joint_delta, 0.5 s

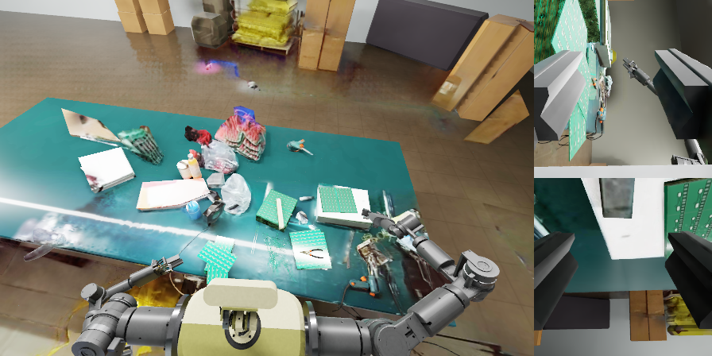R joints 13 31 -33 -78 66 33 -129, 611 -632 166, 71 -14 -69, 20 98 1, 54. L joints -60 -71 57 -101 -122 85 6, 298 374 142, 54 -84 0, 0 0 100, 43. Camera -65 -49 1236, 64 1 -77, 5 -100 2

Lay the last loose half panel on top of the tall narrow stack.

done
